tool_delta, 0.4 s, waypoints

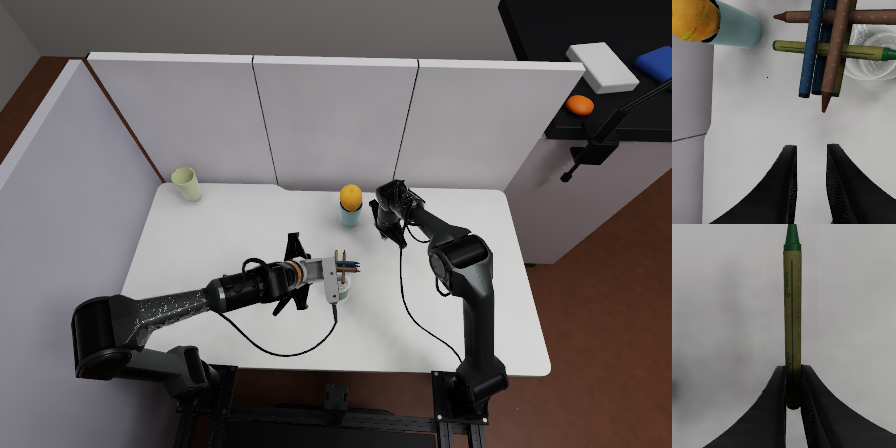R 153 925 522, 7 100 5, 48 2 -88, 7. L -59 772 350, 23 82 52, 12 51 -85, 16. Camera 1005, 1 86 52, 100 -1 0

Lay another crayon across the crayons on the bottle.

R509502383526498491493 L431477509501484444499
